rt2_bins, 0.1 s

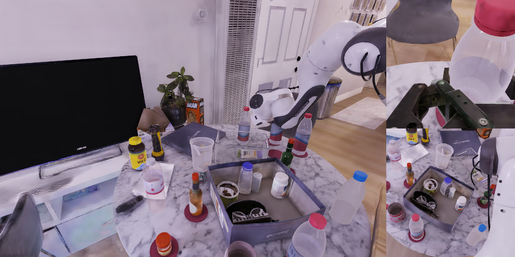R 618 -409 129, -5 -82 -57, -100 4 3, 66. Camera 280 617 600, 63 -63 -46, -71 -70 -2

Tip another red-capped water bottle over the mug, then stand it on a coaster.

0 128 128 128 128 128 128 180
